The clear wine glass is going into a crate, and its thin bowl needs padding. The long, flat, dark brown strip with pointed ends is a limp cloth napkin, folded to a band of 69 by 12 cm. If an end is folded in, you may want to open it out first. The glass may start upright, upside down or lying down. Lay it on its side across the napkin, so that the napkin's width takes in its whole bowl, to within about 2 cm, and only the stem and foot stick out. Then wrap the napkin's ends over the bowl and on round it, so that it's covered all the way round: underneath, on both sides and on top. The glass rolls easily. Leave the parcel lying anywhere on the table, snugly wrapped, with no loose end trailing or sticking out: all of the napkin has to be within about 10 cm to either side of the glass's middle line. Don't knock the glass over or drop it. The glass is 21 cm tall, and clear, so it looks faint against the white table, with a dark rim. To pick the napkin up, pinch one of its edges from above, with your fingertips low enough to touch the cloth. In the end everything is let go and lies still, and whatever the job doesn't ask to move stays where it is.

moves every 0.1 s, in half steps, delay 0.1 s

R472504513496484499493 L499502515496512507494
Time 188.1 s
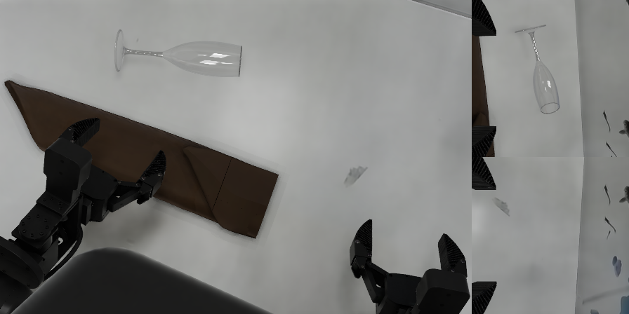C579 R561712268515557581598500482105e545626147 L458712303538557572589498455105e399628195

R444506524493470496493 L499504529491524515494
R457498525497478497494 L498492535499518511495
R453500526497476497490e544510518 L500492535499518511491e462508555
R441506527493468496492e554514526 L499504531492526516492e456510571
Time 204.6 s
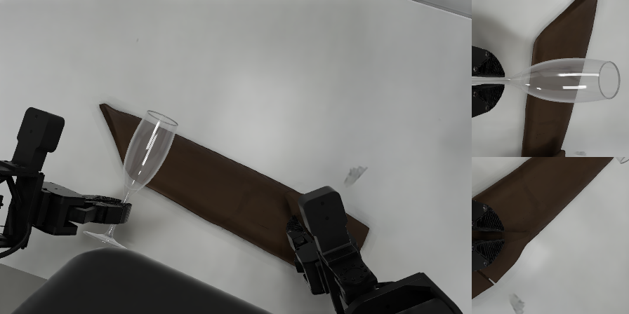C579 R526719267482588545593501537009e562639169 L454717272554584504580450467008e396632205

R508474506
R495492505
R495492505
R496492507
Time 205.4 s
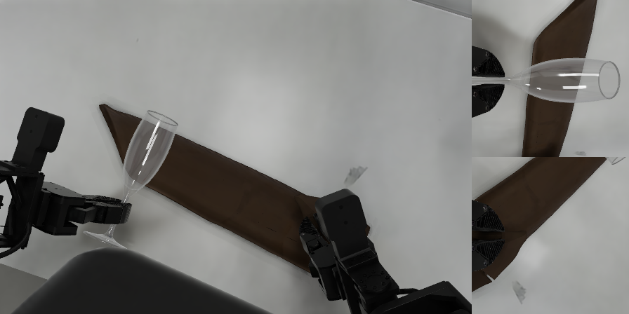C579 R527716267481587546593501537009e564637166 L454717272554584504580450467008e396632205

hold
hold
hold
hold
R526494487
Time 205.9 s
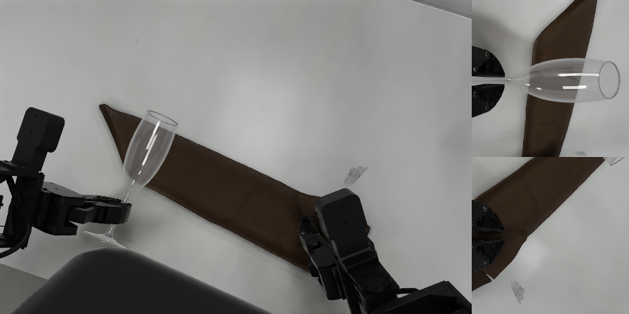C579 R527716267481587546593501537009e565636165 L454717272554584504580450467008e396632205

R553486474
R565484470
R562494468 Le481492507
R564504466 Le478490510
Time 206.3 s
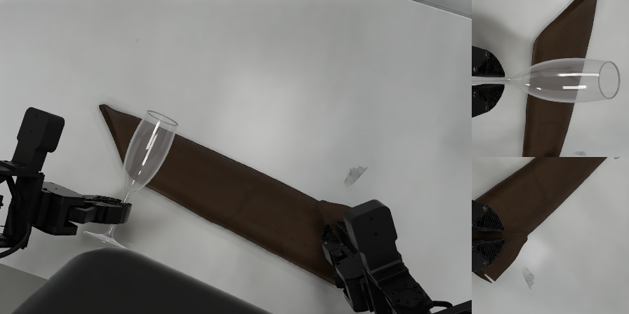C579 R536713263481586546593501537009e569631161 L454717272554584505580450467008e396632205

R564510466 L496502499
R561526464 L520500491499502496493
R560538467 L541500482499502494493
R555542466 L545500481499502494493
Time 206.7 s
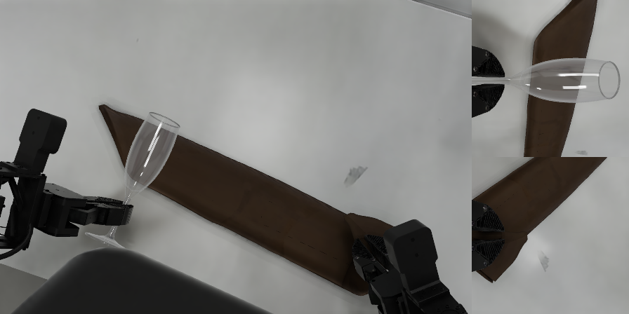C579 R549716257480586547593501537009e575624156 L457718270556583503579449466008e395631205

R546552470 L545500483499500494493
R539562474 L550500484499500494493e496500507
R530556478 L544500487499502494493e489498513
R519550485 L545502481499504494493
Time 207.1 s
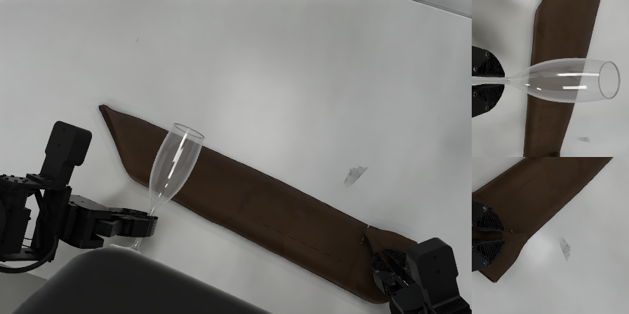C579 R556725253481586547593501537009e576622155 L465718267558581502577445466008e397632204

R514554490 L556502478498502492493
R506538492498502499522 L565500472496502491493
R501514496498502499522 L564502474496502493493
R498502500500500500524 L564502474496502493493e504508509
